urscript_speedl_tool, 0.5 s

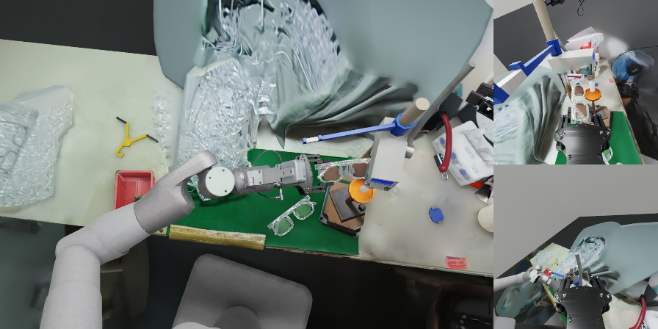R 387 544 279, -68 29 68, 73 40 56, 35. L 177 809 220, 95 28 16, 12 17 -98, 44. Camera 1003, 0 96 29, 100 0 0

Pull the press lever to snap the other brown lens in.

speedl(in_tool([0.000, 0.000, 0.000, 0.00, 0.00, 0.00]), a=5) # right
rq_move(123) # right
speedl(in_tool([-0.024, -0.006, -0.092, 0.00, 0.00, 0.00]), a=5) # left
rq_move(255) # left
